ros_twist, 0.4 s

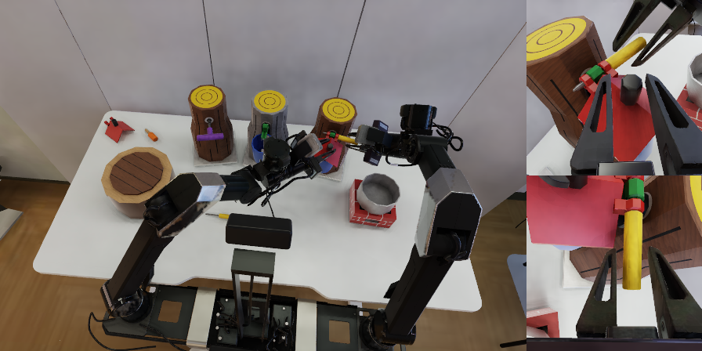R 425 -214 200, 49 69 -54, 83 -17 53, 26. L 384 -147 214, 61 -79 -5, -77 -58 -27, 28. Camera -154 -17 865, 55 4 -83, 10 -99 3

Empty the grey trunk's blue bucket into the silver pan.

right_twist: {linear: {x: -0.021, y: -0.032, z: 0.026}, angular: {x: 0.00, y: 0.00, z: 0.00}}
right_gripper: {position: 0.026}
left_twist: {linear: {x: -0.029, y: 0.042, z: 0.008}, angular: {x: 0.01, y: 0.01, z: 0.00}}
left_gripper: {position: 0.028}
